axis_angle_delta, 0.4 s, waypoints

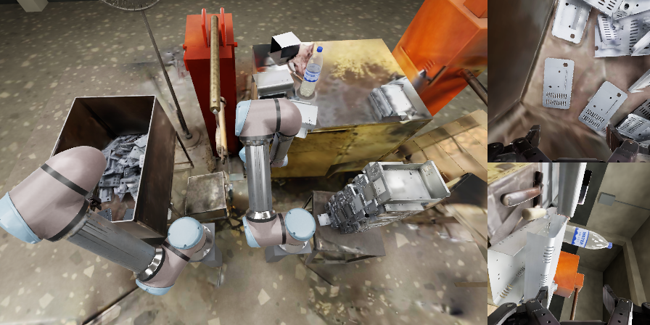R 549 -261 151, 68 -74 -3, 21 16 96, 74. L 183 745 -31, -19 -10 -98, 38 -92 2, 88. Camera -181 8 1013, 50 -3 -87, -7 -100 0

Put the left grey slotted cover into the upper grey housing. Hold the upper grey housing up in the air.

right position: 1.9 -1.9 -6.9; rotation: 0.52 -0.51 0.68 21.2; gripper: 7.4
left position: -1.1 3.4 -13.4; rotation: 0.42 -0.63 -0.65 7.2
